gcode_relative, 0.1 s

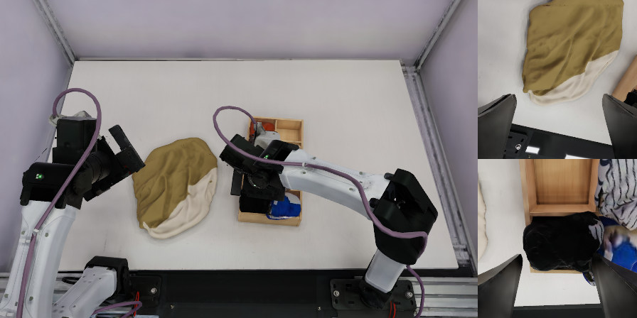R 225 -24 94, 42 2 -91, -8 -99 -6, 69. L 214 278 221, 64 3 -77, 43 -84 32, 86. Camera -171 13 947, 50 1 -87, 2 -100 0

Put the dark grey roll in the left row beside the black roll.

T1 G91 G1 X11.0 Y-2.2 Z4.6 A0.3 B-0.3 C-0.1 S69.9
T2 G91 G1 X0.0 Y0.0 Z0.0 A0.0 B0.0 C0.0 S87.2
